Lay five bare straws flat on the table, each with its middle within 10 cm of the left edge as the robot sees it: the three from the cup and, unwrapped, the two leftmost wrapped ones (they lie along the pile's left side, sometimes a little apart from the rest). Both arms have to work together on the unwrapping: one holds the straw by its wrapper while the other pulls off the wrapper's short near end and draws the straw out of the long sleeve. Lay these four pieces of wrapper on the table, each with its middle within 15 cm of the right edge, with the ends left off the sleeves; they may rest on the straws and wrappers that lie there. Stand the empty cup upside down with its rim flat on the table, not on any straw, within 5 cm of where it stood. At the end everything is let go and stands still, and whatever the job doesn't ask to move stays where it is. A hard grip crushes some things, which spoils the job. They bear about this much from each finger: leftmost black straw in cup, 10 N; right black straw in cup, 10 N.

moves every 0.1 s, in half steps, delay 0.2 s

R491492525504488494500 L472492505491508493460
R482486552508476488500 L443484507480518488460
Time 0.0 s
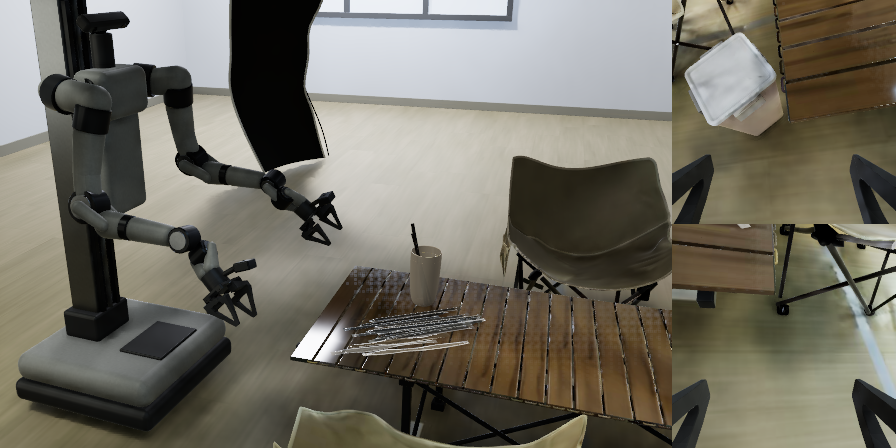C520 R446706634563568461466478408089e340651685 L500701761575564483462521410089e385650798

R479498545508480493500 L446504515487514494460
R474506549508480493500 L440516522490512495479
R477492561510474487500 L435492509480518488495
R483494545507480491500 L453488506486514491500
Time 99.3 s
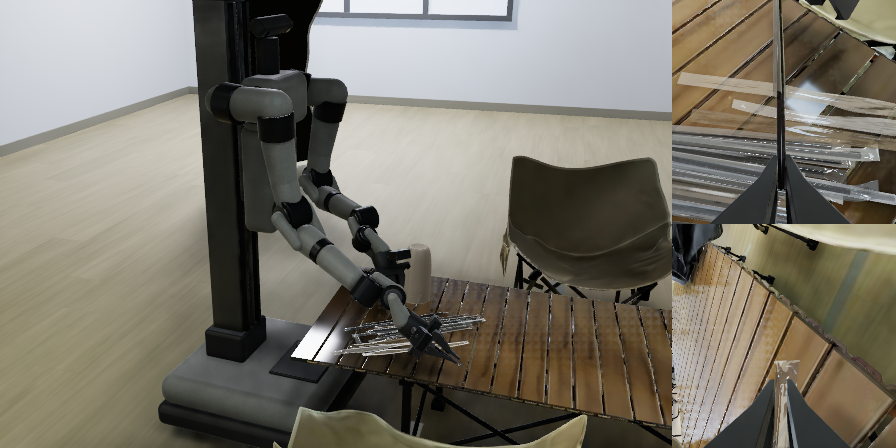C520 R568713598580551469442578478007e473649665 L541706652531567433409500458004e486655756

R498468458490508497500 L488522518505500502500
R498468458490506497500 L488520518
R501468459490506495500 L487520516505500502500
R499468460490506497500 L487520516506500504500
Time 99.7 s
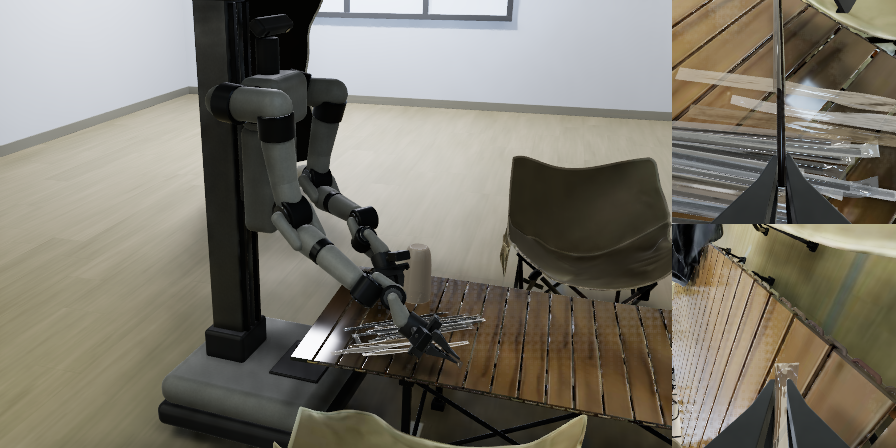C520 R568713598580551469442578478007e473649665 L541707652531568433409501458004e486655757

R499468460492508497500 L489520515506498504500
R500470461492508497500 L489520515505498502500
R501470463492506497500 L488520513
R501470463492506497500 L488518513
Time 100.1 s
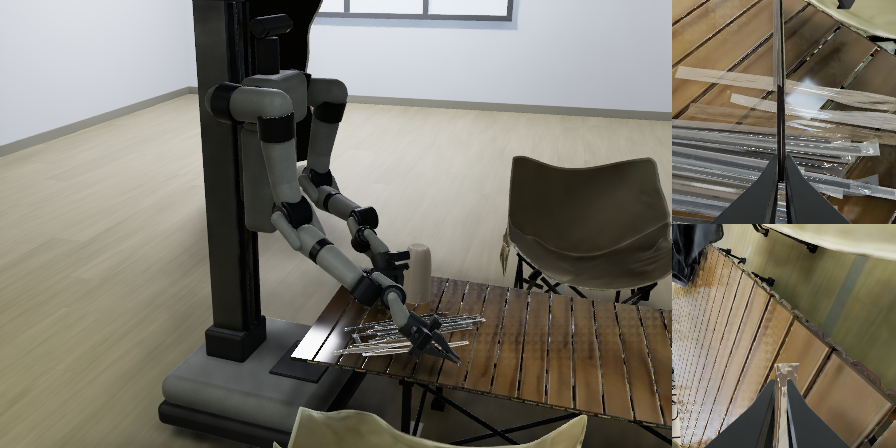C520 R568713598580551468441578477007e473649665 L540707653531568434409500458004e486655757

R501470463492506497500 L488518513
R501470463492506497500 L489518515
R497470471492506497500 L491518514
R492472480492506497500 L489518515
R491474488492506497500 L489520515
R492484497495504498500 L491518514
R494490500 L490516513
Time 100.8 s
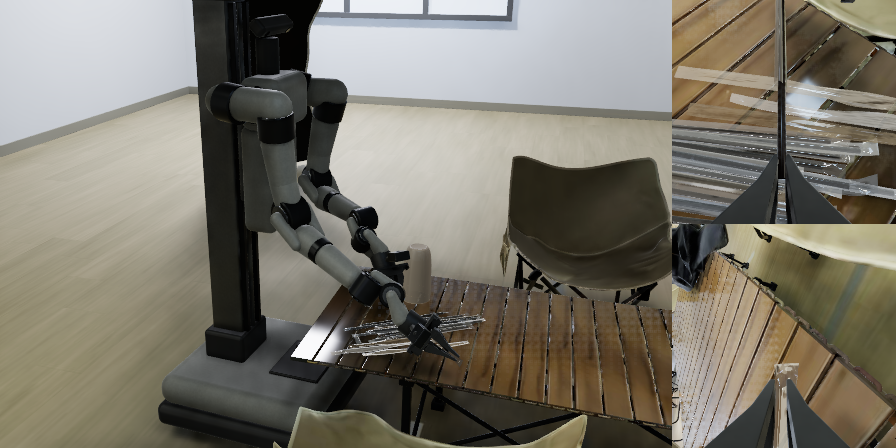C520 R567711597580549466442578476007e472650666 L540707653531568433409500458004e486655757

R493492503 L492514512
R491494505 L495512510
R495496508 L495512510
R495502508e503502518 L495510508504500500523
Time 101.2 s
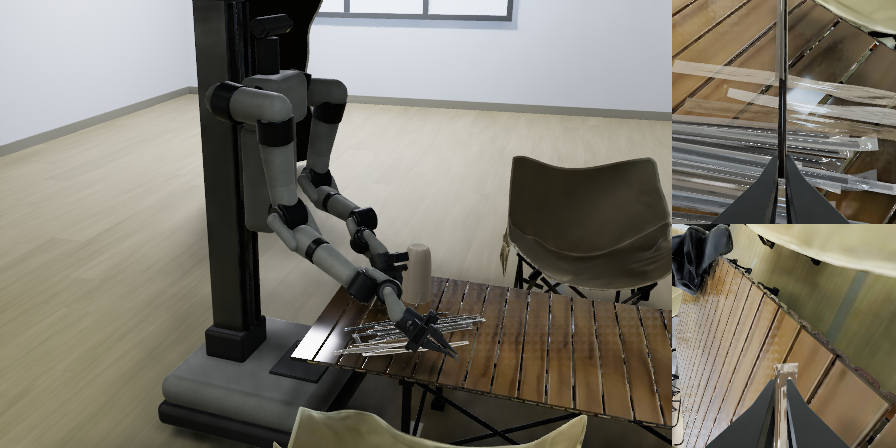C520 R566708597581547464443578475007e470651669 L539708653531569434409500458004e485655757

R498502505e506500515 L496508506503500501523
L498506505502500499514
R499496498 L497506503
R499496496 L497504503
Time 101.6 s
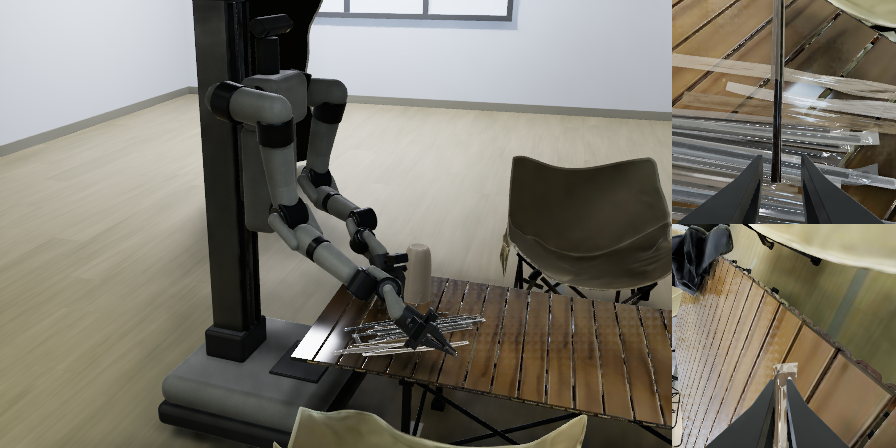C520 R566708598580548464442578475006e471652671 L539709654530570435409500458026e485655757

R497498497 L497504503
R497498497 L497502503
R497498497 L499502503
hold
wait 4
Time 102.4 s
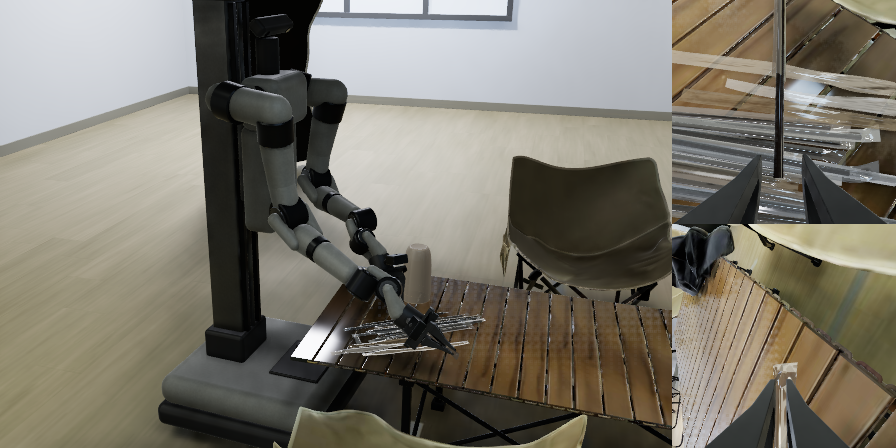C520 R565708598580548464442578475006e471652671 L539710654530570435409500458026e485655757

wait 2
L509500475494498513500
L521498449488500524500
L526492430484500530500
L537480423483500528500
L530482422482500531500
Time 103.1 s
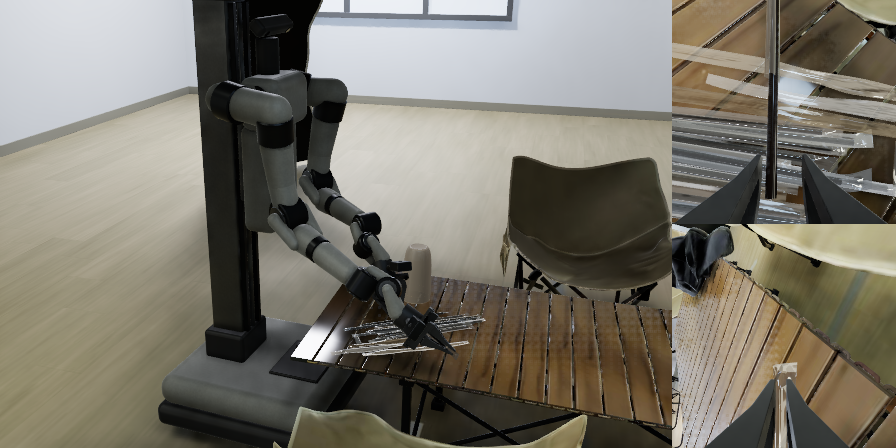C520 R565708598580548463442578475006e470652671 L540712649521571433410486458026e488654751

L527486427483500533500
L525484432483500528500
L523480437485502523500
L518480446486502518500
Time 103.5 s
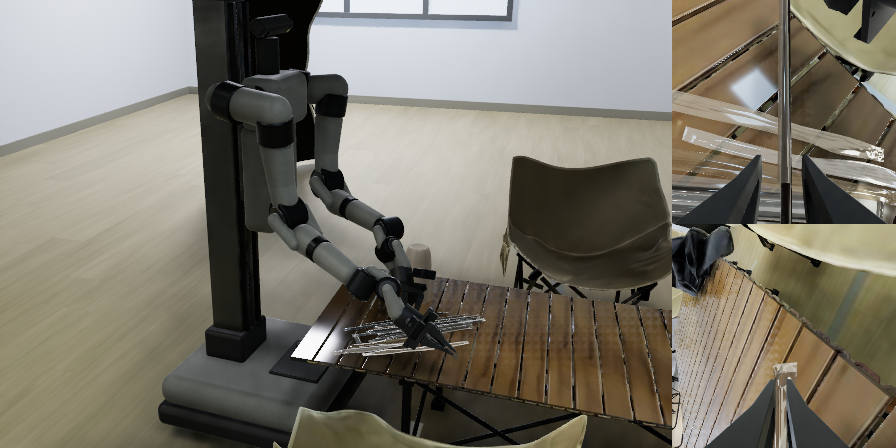C520 R565708598580548463442578475006e470652671 L545713638508568427415466460026e494651739

L512482465491500510500
L508484471493500509500
L506490472492500512500
L509490473491500510500
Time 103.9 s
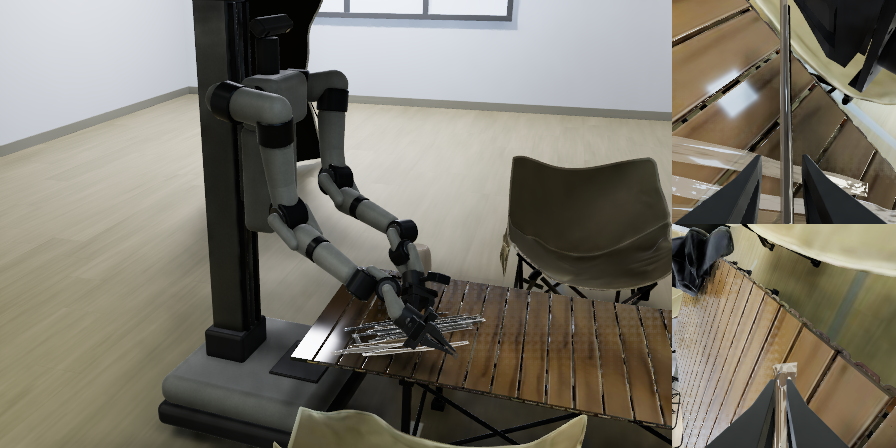C520 R565708598580548463442578475006e470652671 L548711630500564423419454462026e500646731

L509484473492500507500
L507486474494502507500
L508488476494500507500
L508488477494500507500
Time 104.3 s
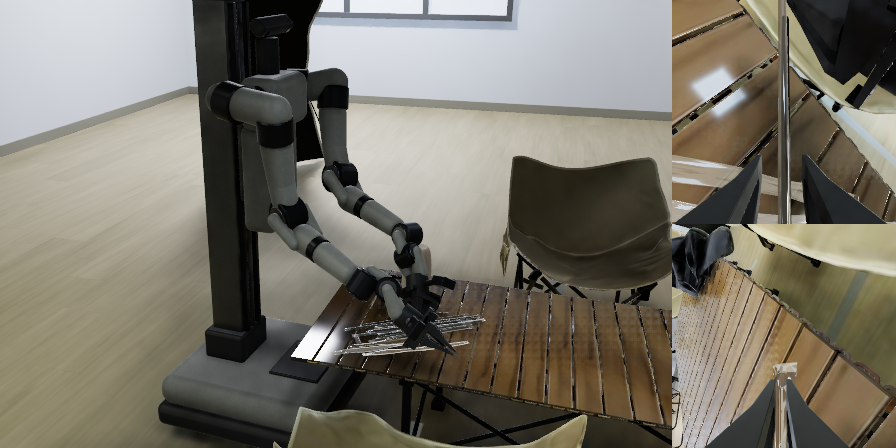C520 R565708598580548463442578475006e470652671 L549712627496562421422449463026e503644727

L506488478493502505500
L505488485496502501480
L502488489498502501480
L500492494498500501491
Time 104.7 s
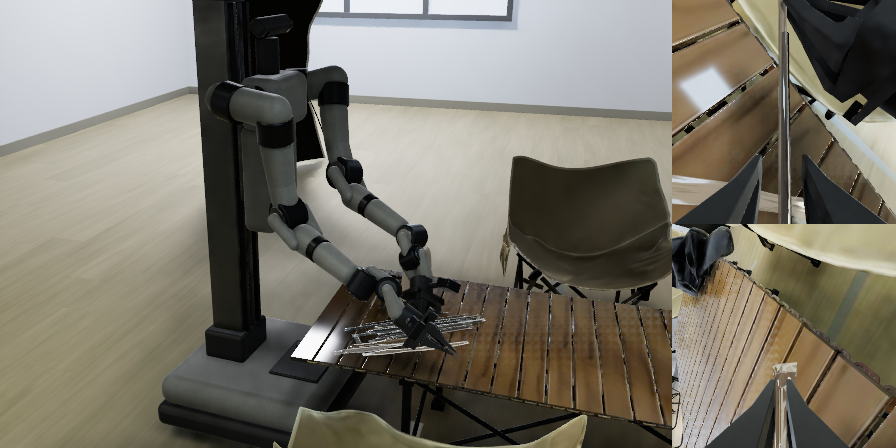C520 R565708598580548463442578475006e470652671 L551711624494560420425445465015e506640723

L502492493
L500494494
L502494493
L500494494498500501505
L500492494
L500492496
L502492495
L504492494
L502492495
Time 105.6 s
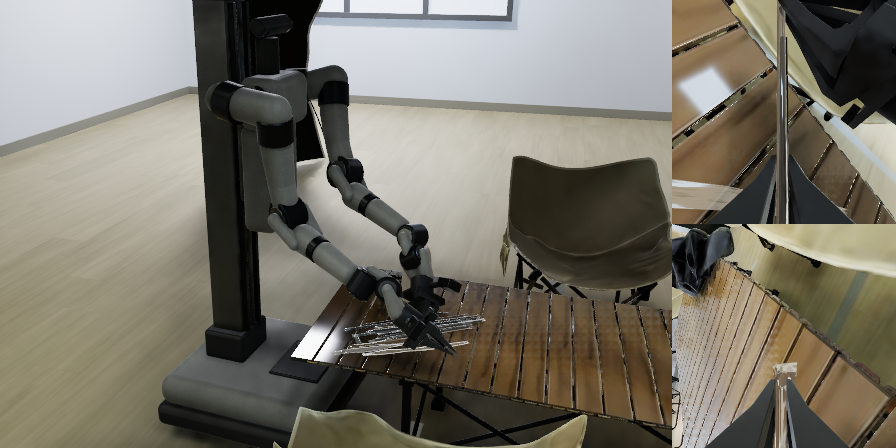C520 R565708598580547463443578475006e470652671 L551711624494560420425445465007e506640723

L500494494
L500494494
L500494494
L500494494
L500494494
L500492494
L500492496
L500494496
L504492494
L502494495
L500494496
L500494494
L500496496
L500494494
L500494494
L500494496
L500494494
L500494494
L500494494
L500494496498502501514
L500494494498502501510
L500494496497500499506
L500496496
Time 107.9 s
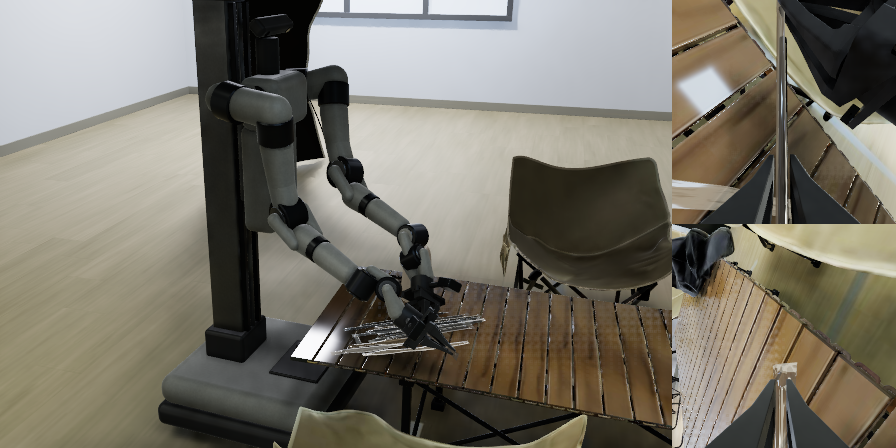C520 R565708598580547463443578475006e470652671 L551711624493559420425444465013e506640723

L501496497
hold
R495500510 L499500498496498500500
R491500521 L499498498489494500500
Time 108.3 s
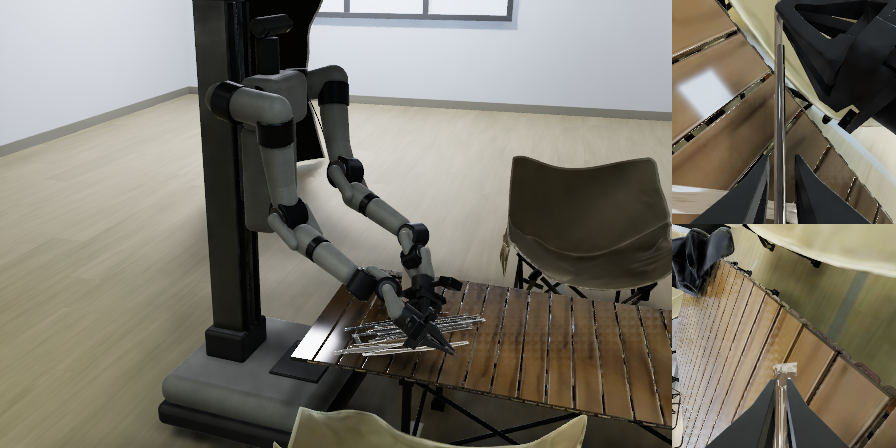C520 R565708598580547463443578475006e470652672 L551710623494559419425444465016e506640723

R489502528 L497500499487492501500
R493504526 L496504501490494502500
R493502520 L496506501492494501500
R496500512 L500500500494496500500
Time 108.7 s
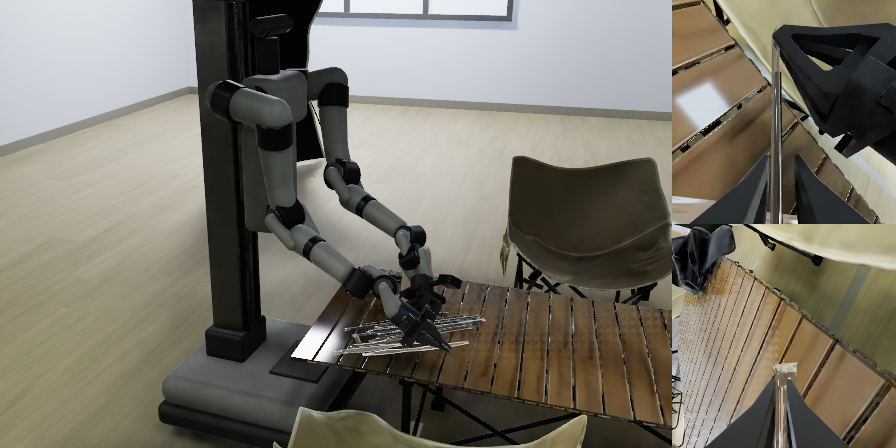C520 R563708601580547463443578475006e468653674 L552709622498554416425443466016e504642724

R498502511e508498520
R498500516e509498524
R498498516 L502496499496498500500
R496500517 L499496498494496500500
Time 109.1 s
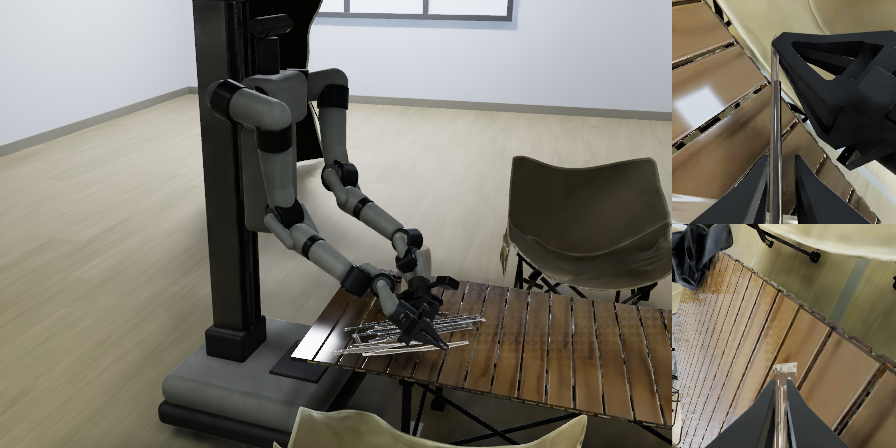C520 R562708603580548463442578475006e468654677 L551710622499552414426442466016e502643724

R497502510 L498500501496498501484
R501500508 L499504503501500502484
R504498505 L497500499500500500494
R504498505 L499498498498500501495
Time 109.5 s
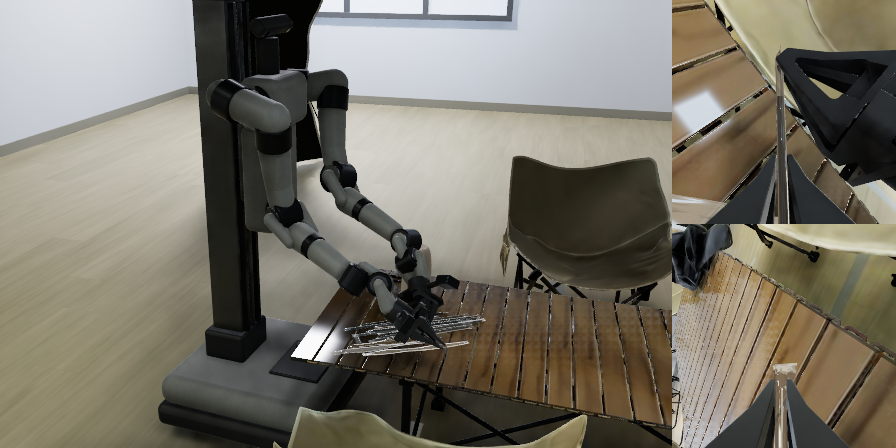C520 R561708605580548463442578476006e467654680 L552709623501550413426442466007e502644725

R504498505 L497498497499502503495
R504498505
R504498505 L495500498
R506498504 L495500498
R506498504 L496500500
R505498502 L496500500
R505498502 L497498497
R505498502 L497498497
R503498503 L495498498
R503498503 L495500498
R503498503
R505498502 L497498499
R505498502 L495500498
R503498503 L497498497
R503500503 L497498497
R503500503 L496500500
R503498503 L496500500
R503498503 L497498497
R505498502 L497496497
R505498502 L495498498
R503498503 L497498497
R503498503 L497498497
R503498503 L497498497
R503498503 L495498498
R503498503 L495498498
R503498503 L497498497
R505498502 L497498497498500501521
R503498503 L497498497498500501521
L497498497498502501516
R498500494 L497498497
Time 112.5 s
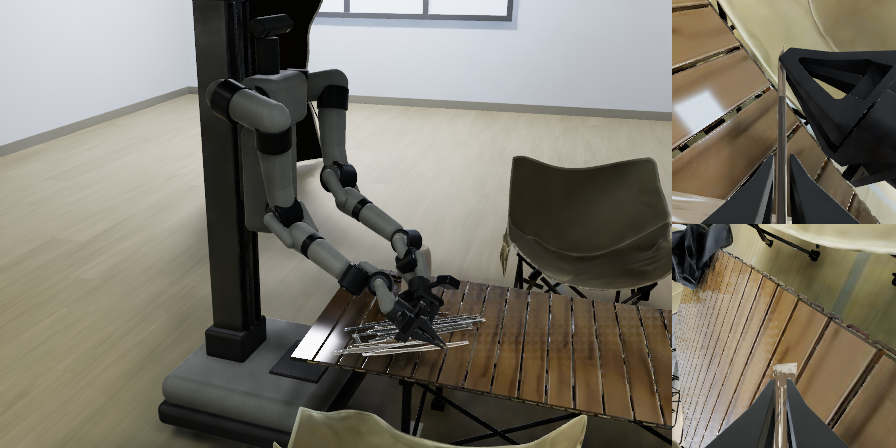C520 R562708606580548464443578476006e467654680 L552710623501550413426442465024e502644725

R498500494 L497496497
R498500494 L497498497
R496502495 L497498497
R499502486 L488500520508502488500
R504500477 L479502540517502476500
R506500472 L475512557522500474500
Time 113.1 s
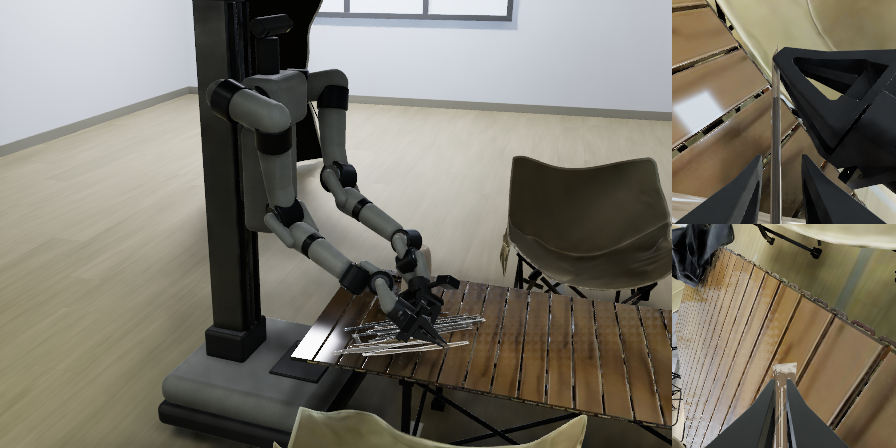C520 R562708606580548464442578476006e468654680 L552709623501550414425443466025e501645726

R507494467 L471522563523500476500
R507496467 L473522564524502473500
R505498468 L478514560523502472500
R501496476 L487512539515500483500
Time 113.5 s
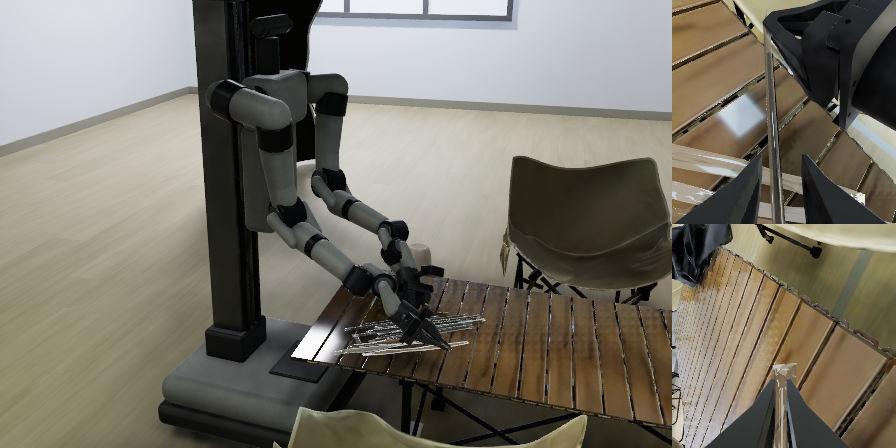C520 R564709603580549465442578476006e470653677 L547708633512561421415466460026e494651737

R501494474e514492492 L488512535514502486500
R501498474e516490492 L489508537514502482500
R501496476 L487508537514502482500
R504496488 L491512527511500489500
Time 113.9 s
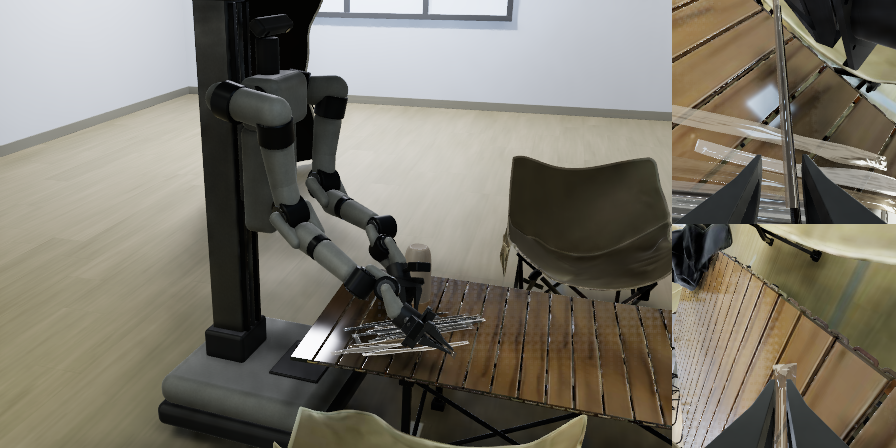C520 R564709599580548464442578476006e472652674 L544708640520566427411482459026e491653744

R501496487 L496508523509500490500
R499500486 L495502519509500490500
R498500484 L493504520507500491500
R497498482 L493508520507500491500
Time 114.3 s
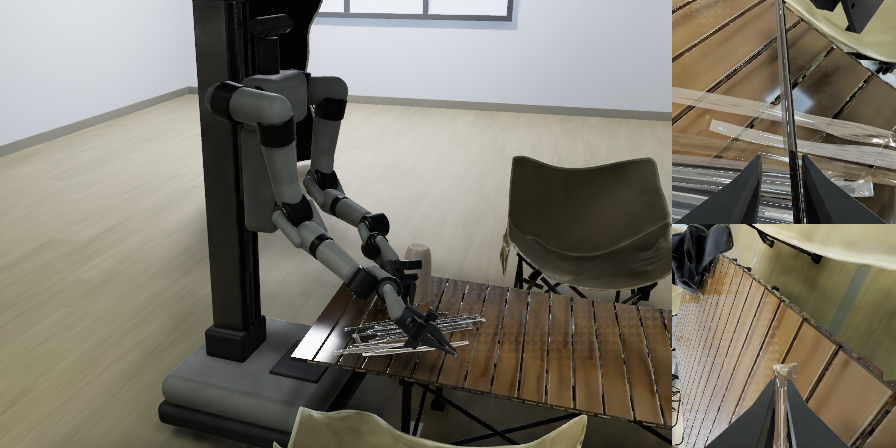C520 R566709599580548465442578476006e473651673 L543709644524568431410490458026e489654748

R496498480 L495508521509500490500
R496498480 L494504517507502491500
R497498482 L498502516506500493500
R496498484 L499504513505500496500
